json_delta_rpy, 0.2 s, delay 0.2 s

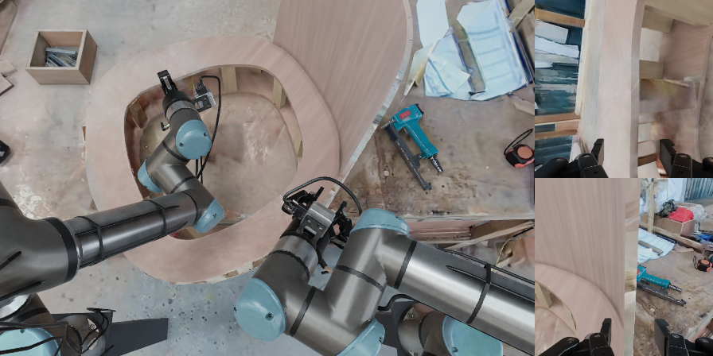R 278 -165 320, 67 -49 -55, -59 -81 0, 48. L 663 222 169, 80 35 -48, -44 -20 -87, 61. Camera 80 -16 999, 34 -3 -94, -3 -100 2

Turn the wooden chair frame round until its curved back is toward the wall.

{"right": {"position": {"x": 0.1, "y": 0.2, "z": -0.4}}}
